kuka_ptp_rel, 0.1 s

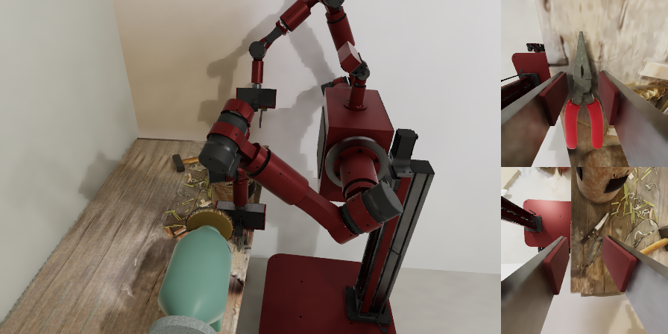R joints 65 101 -70 -102 28 -46 90, 344 -224 216, -1 34 -94, 100 5 1, 35. L joints -44 80 60 -122 58 -33 19, 333 235 19, 1 0 -100, 100 2 1, 33. Camera 188 1061 888, 11 -82 -56, -99 -13 0

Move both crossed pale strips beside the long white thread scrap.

R: GRIP(33.8)
L: PTP_REL {A1 -0.88, A2 -0.67, A3 -1.31, A4 0.44, A5 -1.45, A6 -1.84, A7 1.05}
L: GRIP(31.8)
